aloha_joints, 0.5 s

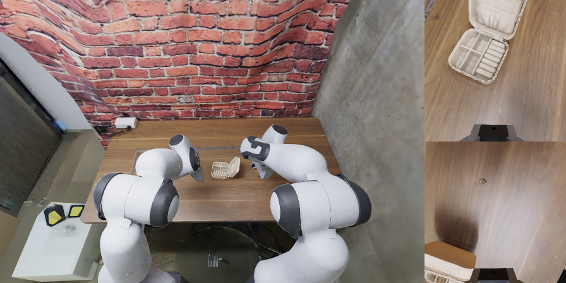R joints -3 7 5 -133 22 136 105, 507 -207 188, -3 27 -96, -97 -24 -4, 0. L joints -19 16 2 -130 -34 149 133, 530 75 144, 5 -30 -95, -97 -23 2, 0. Camera -73 -9 1140, 62 1 -79, -2 -100 -3
[-0.324, 0.283, 0.037, -2.260, -0.588, 2.608, 2.325, 0.00, -0.053, 0.121, 0.080, -2.325, 0.390, 2.380, 1.836, 0.00]

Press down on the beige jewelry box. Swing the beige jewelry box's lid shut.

[-0.248, 0.519, -0.055, -2.021, -0.613, 2.551, 2.601, 0.00, -0.046, 0.285, 0.089, -2.211, 0.493, 2.451, 2.039, 0.00]
